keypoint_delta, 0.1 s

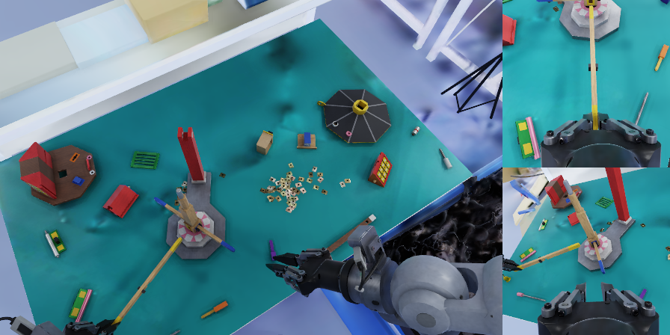R 44 702 145, -66 69 29, 65 33 68, 23. L -292 834 42, 27 88 40, 84 -1 -55, 8. Camera 906, 0 89 45, 100 0 0

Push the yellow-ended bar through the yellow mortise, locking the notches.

R500500500497498497503501503 L506501514494500505507500497
